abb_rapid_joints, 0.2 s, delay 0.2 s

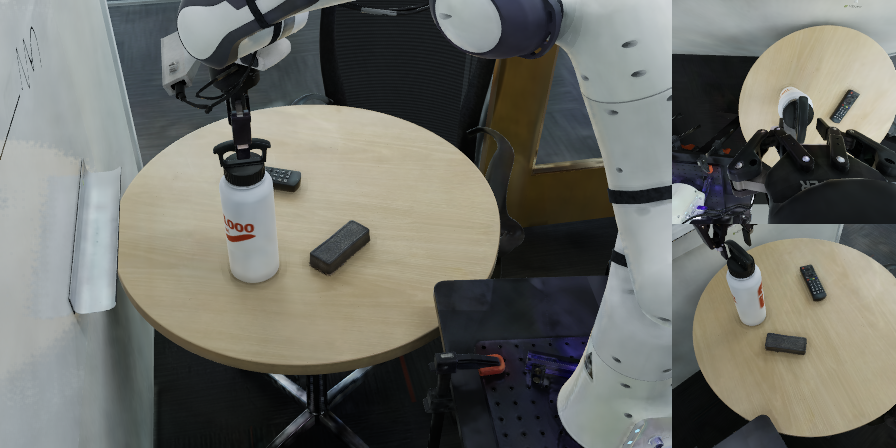R joints -20 26 -24 -101 12 126 124, 430 497 282, 0 1 -100, 99 12 0, 60. Camera -588 398 1010, 74 -4 -67, -6 -100 -1
MoveAbsJ [-19.7,26.3,-24.0,-101.0,11.8,125.7,123.5], vmax, fine, tool0;
g_MoveTo 60.0;

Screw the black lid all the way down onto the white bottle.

MoveAbsJ [-16.1,11.6,-26.1,-108.4,4.4,119.0,127.9], vmax, fine, tool0;
